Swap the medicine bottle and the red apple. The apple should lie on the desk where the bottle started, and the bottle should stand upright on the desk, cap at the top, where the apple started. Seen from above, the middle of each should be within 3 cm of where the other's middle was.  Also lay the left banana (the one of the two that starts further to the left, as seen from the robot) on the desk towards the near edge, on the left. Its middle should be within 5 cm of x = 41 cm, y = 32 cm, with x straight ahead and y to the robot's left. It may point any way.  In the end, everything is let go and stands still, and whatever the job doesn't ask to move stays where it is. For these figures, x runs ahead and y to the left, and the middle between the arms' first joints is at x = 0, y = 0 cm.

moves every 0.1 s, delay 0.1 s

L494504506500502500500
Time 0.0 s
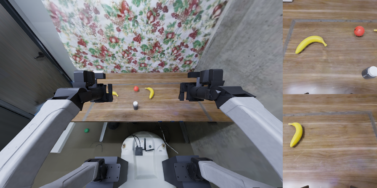C546 R572601332500567575600500500074 L446599326497566575600500503073

L488509512500505501500
L479518521500509501500
L474530527498513502500
L469542533496518502500
L467549536495522502500
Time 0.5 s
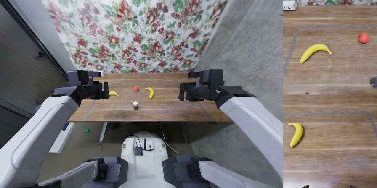C546 R572601332500567575600500500074 L437600335499561579600502499073

L465552539496525502500
L464547543498527503500
L464540546501527503500
L463537548503528503500
L463538547503526502500
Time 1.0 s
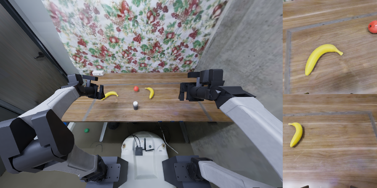C546 R572601332500567575600500500074 L417618352516565574597504476073

L464541544502525502500
L473543539502523502500
L480543536502522502500
L492540529502520501500
L498538525502518501500
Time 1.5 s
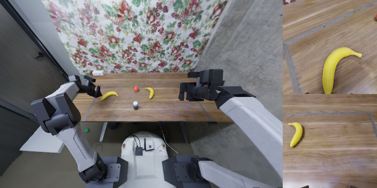C546 R572601332500567575600500500074 L403632369533564569587508451073

L503534517501515500494
L506531513500512500494
L507525507499508499500
L506520502499505499500
L506518499498504498500
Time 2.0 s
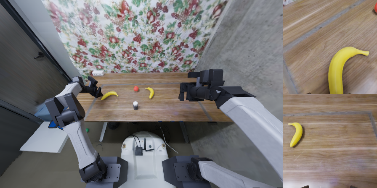C546 R572601332500567575600500500074 L401638376540563566579512440066

L506518498497503498500
L506518498497503497500
L506518498497502497500
L505517498497502498500
L504512498497501498500
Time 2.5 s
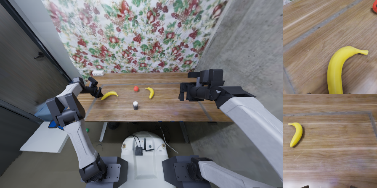C546 R572601332500567575600500500074 L402640376542563565578511439066

L503507499
L502502500
L501498502
L501497502
L501497501
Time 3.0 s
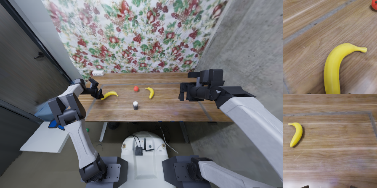C546 R572601332500567575600500500074 L402643376544564564578508438066

hold
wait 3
L504503504
L508507508500501500500
L512511511
L512514514500502500500
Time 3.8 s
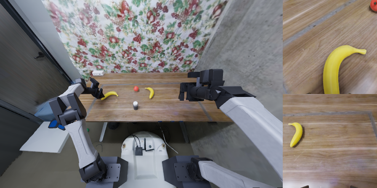C546 R572601332500567575600500500074 L404643377545563563577509437066

L511517513
L509516513
L504511509
L503509509
L502509510
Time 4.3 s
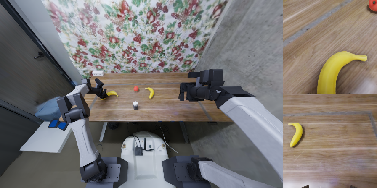C546 R572601332500567575600500500074 L410648382547563562575508434066

L501510510
L501510507
L500509506
L499508507
L500508508
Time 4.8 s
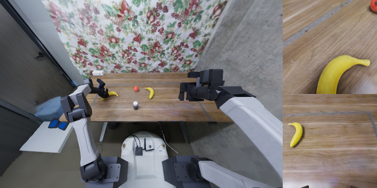C546 R572601332500567575600500500074 L412650384547563562575508434066

L501509508
L501509507
L499508505
L496506503
L495505502
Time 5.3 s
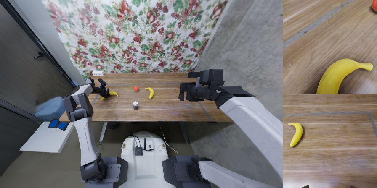C546 R572601332500567575600500500074 L413652386547563562575508434066

L495504503
L495504502499498501493
L496504501499498501493
L497504500499499500487
L498502499499499500487
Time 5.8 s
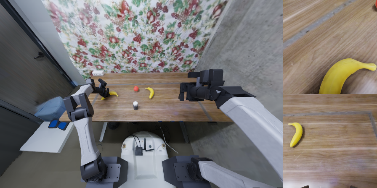C546 R572601332500567575600500500074 L413652387546563562576509435054

L499502499500499500487
L499501499500500500487
L500501498499500500493
L500502497499500499487
L500501498499500499487
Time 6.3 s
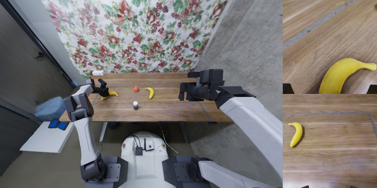C546 R572600332500567575600500500074 L412652388545563563576510436036

L500501498499500499487
L500501498499500499487
L501501498499500500493
L501501498499500500493
L501501498499500500493
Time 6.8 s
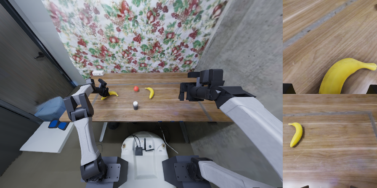C546 R572600332500567575600500500074 L412652388545563563576509436035

hold
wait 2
R491504500501498500500 L500493497
R482508500503496501500 L501485496
R465518499505492502500 L502472488
R454532494504489503500 L503461481
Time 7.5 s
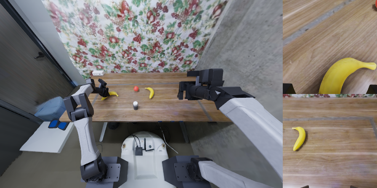C546 R567598334495559580600501505074 L413652385547565560576505435035

R446543492502488503500 L506460467504501502490
R445547492501488502500 L508459459507501503490
R445546492502488502500 L507461455509501504490
R447546492503489502500 L505467453509501504490
R448547492503489501500 L505473452509502503490
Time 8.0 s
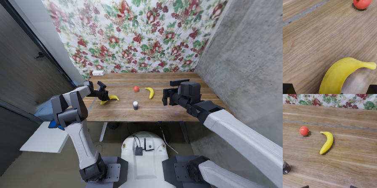C546 R543607334475548584597504526074 L419648368547567557576502435034

R448550491502489500500 L507477451508502503490
R449556492500489499500 L507485457509502503490
R450559491500488498500 L506492463509503503490
R450559493500489498500 L503499478509503503490
R451560494500489497500 L500505490508502502490
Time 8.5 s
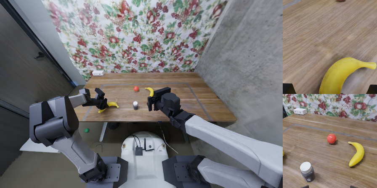C546 R517616334455532584589506546074 L424649347547567558576503435034

R455560499500489496500 L498501500508502502490
R460560503501488495500 L498498503507502502490
R472553505501489494500 L498498504507502502490
R479544506501489495500 L498501504506501502490
R486527502501491496500 L498500502505501501490
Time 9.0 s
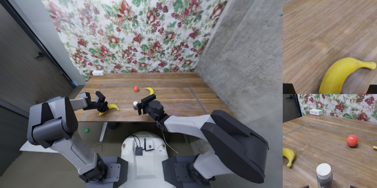C546 R499632338443524579582503558074 L424652345546566560575506435034

R492516499500493497500 L498499501504501501490
R496510498499496497500 L499499500503501501490
R497510498499497498500 L499499500503501501490
R498510498499498498500 L498499500503501501490
R499512498498498497500 L498499500503501501490
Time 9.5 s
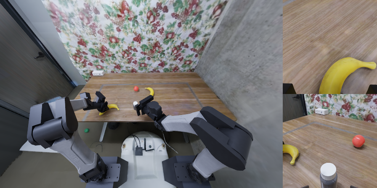C546 R496634339439523576578502562074 L424652345547565560575507434034

R500511498498499498500
R500508498
R500505499
R501503499
R501502500
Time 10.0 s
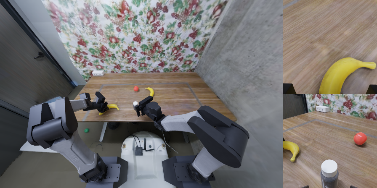C546 R496637338439525575578501563074 L424652345548563561574508434034

hold
hold
hold
hold
R498503502501500500500 L499499500500499500533
R495506505502500501500 L499499500500499500533
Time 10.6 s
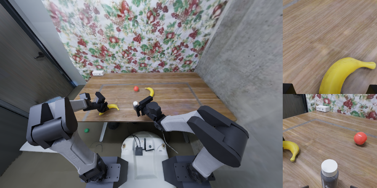C546 R496637338439525575578501563074 L424653345547564561574509434043

R493508508 L496491497500499500524
R493507510502500501500 L493481495
R492503512503500503500 L490469492503495498500
R491501512504500503500 L487459494506490497500
R490503511503499502500 L499455504506484495500
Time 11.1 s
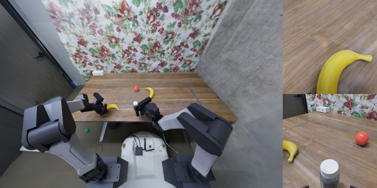C546 R493641341438522575577501563074 L421650341544566562577507437066

R490504511 L511459513504481493500
R491503510 L522467521501480491505
R492501510 L533474526499482489505
R493500509 L532480524498484490500
R493499508 L527482522499484491500
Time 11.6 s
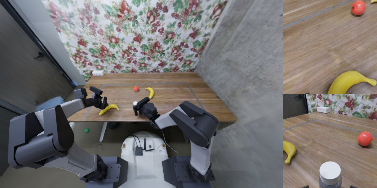C546 R490645344437521575577501564074 L423637347530561574590508456071

R494499507 L521479523501486493500
R495499507 L518476523502488494500
R495499506 L516475522503490495500
R495498505 L513472523505493496500
R496498506 L512473522506495497500
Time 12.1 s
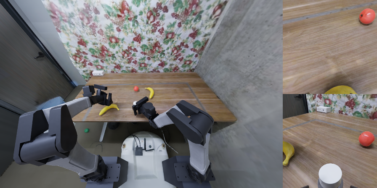C546 R489646346437521575577501564074 L430636351521563575596501472071

R496498506 L511475520506496497500
R495499506 L512476520506497497500
R495499506 L513476520506498498500
R495499506 L513475520506498498500
R496498505 L512477519506499498500
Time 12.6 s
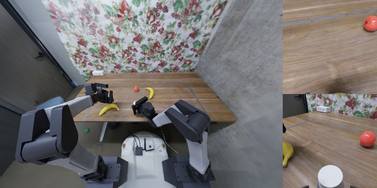C546 R487647348437521575577501564074 L432634354516562577598501479071

R497497504 L510479517505500498500
R498497503 L509481515505501498500
R498496503502500501493 L510482514505502498500
R498497503502500501493 L511484513504503498500
R498497502501500501487 L511484513505503498500
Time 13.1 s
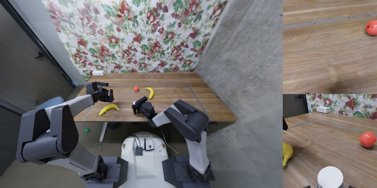C546 R487647348437520575577501564066 L432632356514561578598501482071

R499498502500500501487 L509487510504503498500
R499498501500501501487 L506495505501502498500
R499499500500500501487 L504499502
R500500500500501500487 L503500501
R501500500500501500487 L503504499
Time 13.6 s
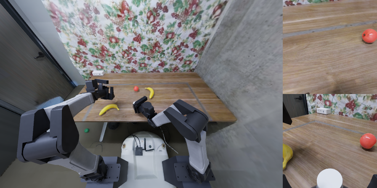C546 R487647349437520575577501564043 L434627359516557581598501480071

R501500501500501500493 L501504499
R501500501500501500493 L501504499
R501500500500500500493 L500504499
L500504499
L500503500
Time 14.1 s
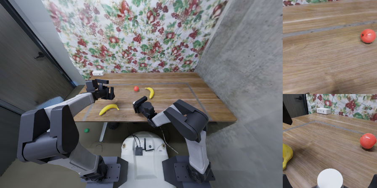C546 R487647349437520575577501564042 L434628359517557580598500479071

L499502500
hold
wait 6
R500490500
R500480500
R504462504500504500490 L508501505
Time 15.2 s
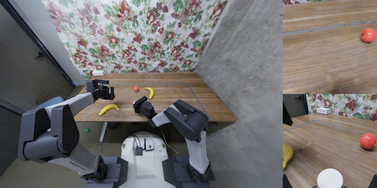C546 R487647349437520575577501564042 L434628359517558580598500479071

R507443508501507501490 L516501510
R519438524504511503490 L529502518
R530438540507514505490 L537502523501499500500
R544457549506515505490 L544502530502497500500
R553475551503516503490 L549502534502496500500
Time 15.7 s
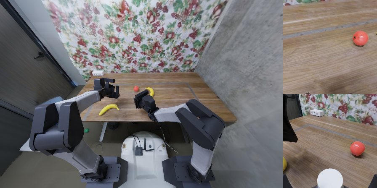C546 R492634355444522580582500558042 L446629365520558579597500476071

R552484548502514502490 L552502537501495500500
R548488547501512501490 L552502538501495500500
R546494547500511501490 L549505540501494500500
R546501546499510500490 L547509539501494500500
R544503543499509500490 L537516537500494500500
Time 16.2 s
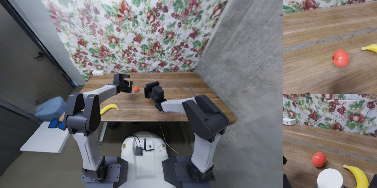C546 R514628376461518590592500539042 L471630382522556580596500474071

R541501541499508500490 L528521534500494500500
R531500533499506500490 L514522528500495500500
R524498527500504500490 L506521523500495500500
R512499515 L500513513500496501500
R504500507 L499506507500497501500
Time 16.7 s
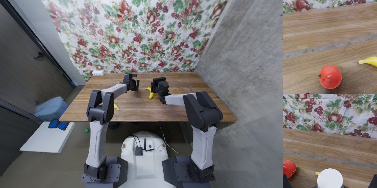C546 R529629391473519594596500528042 L482638395520556581597500476071

R500501502 L499500503
R499501502 L499499502
R499502502 L499502500
R499501502 L499504499
L500504499
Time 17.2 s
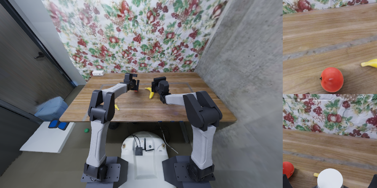C546 R529629392473519594596501528042 L481638396518555581597501477071

L500504499
L500504499
L500504499
R502501500 L499503499
L499503499
L500502499
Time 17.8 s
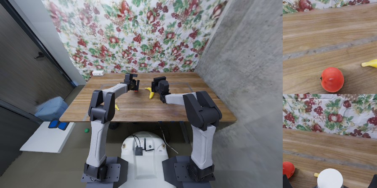C546 R529629392472519594596501529042 L481638396517556581598501478071

L500502499
L500502499
L502507504
L504511508
L505513512
L507508515
L507502517
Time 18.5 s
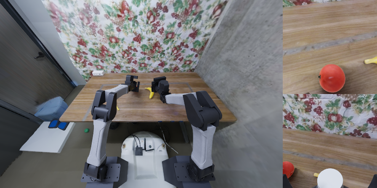C546 R529629393472519594596500528042 L482645398517558579598501478071

L507499518504500499500
L505495513503500499500
L504497512
L504496513
L504497513
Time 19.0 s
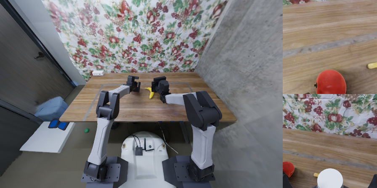C546 R529629393472519594596500528042 L483649402518557580598501478071

L503496509
L503497508
L503496509
L503496510
L503497509
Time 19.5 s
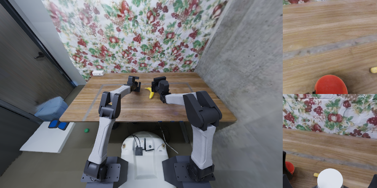C546 R529629393472519594596500528042 L484651405518557580598501478071

L503497508
L502495506
L502492505
L502491504
L502490504
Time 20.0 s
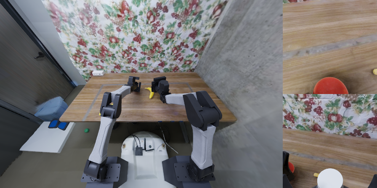C546 R529629393472519594596500528042 L484653406517557580598501478071

L501491504502500500493
L502491504502500500493
L501492503502500500487
L501495502501500500487
L500498500500500500487
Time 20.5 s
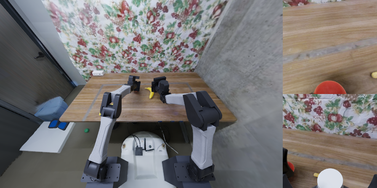C546 R529629393472519594596500529042 L485651407518556581598501478055

L500498500500500500487
L500499500500500500487
L500499500500500500487
L500499500500500500487
L500499501501500500493
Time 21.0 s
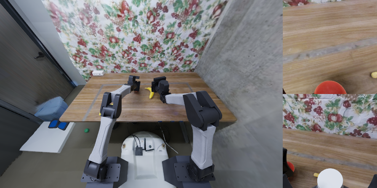C546 R529629393472519594596500528042 L485651407518556581598501478048

L500499501501500500493
L500499500500500500493
hold
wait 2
L500489498
L500479496500501500490
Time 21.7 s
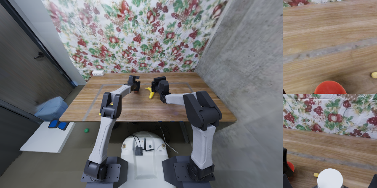C546 R529629393472519594596500529042 L485651407517556581598501478048

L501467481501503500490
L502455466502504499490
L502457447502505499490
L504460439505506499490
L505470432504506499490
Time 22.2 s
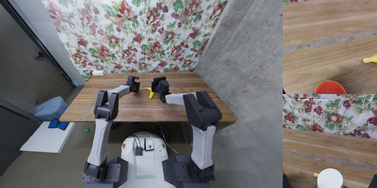C546 R529629392472519594596500529042 L484646395518558579597501477048

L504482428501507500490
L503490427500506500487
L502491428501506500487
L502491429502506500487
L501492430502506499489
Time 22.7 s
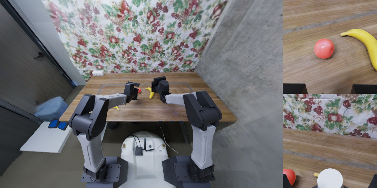C546 R529629392472519594596500529042 L487642367524558578595501470017

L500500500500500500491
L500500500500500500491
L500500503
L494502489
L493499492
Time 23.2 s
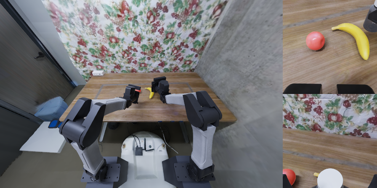C546 R529629392472519594596500529042 L490642360527557577594501467000

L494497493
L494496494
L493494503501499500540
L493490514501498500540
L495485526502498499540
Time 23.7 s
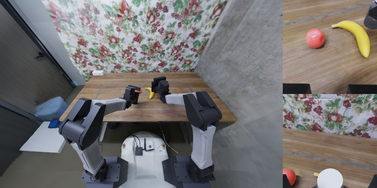C546 R529629392472519594596500529042 L489643359526558577594501467025

L494481539503497499539
L493486546502497499525
L493496545500497500507
L495502542
L497504541499498500500
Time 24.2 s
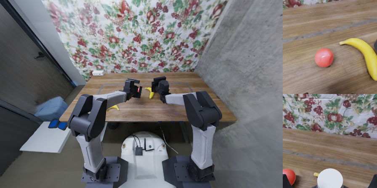C546 R529629392472519594596500529042 L488635374523555580596501471075

L499507536
L500510532500498500500
L498511520
L497511511
L496509506
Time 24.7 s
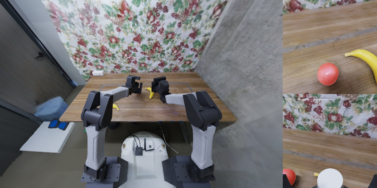C546 R529629392472519594596500529042 L488636385522554581596501473074

L496506506
L496507506
L496507506
L496506504
L496505502
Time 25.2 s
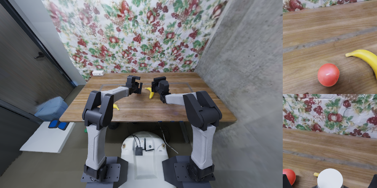C546 R529629392472519594596500529042 L488637386522555581596501473074

L498502501
hold
hold
hold
hold
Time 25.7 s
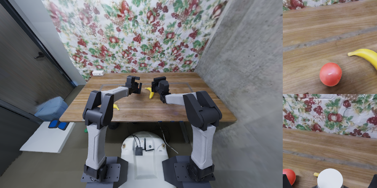C546 R529629392472519594596500529042 L487638387521555581597501474074

hold
L503505505
L504510511
L506514514
L506517514
L507516515
L507514515499501500500
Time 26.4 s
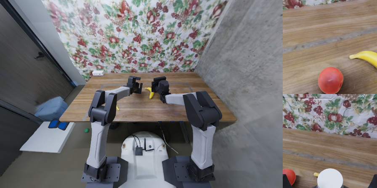C546 R529629392472519594596500529042 L489643392521555581597501474074

L505508510
L505507509
L505506509
L505507510
L504508505
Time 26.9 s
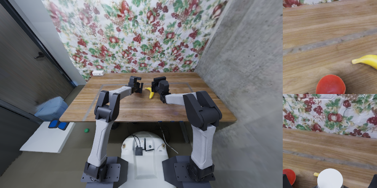C546 R529629392472519594596500529042 L490646397521556580597501474074

L503508504
L504506504
L504506506
L504506506
L504507505
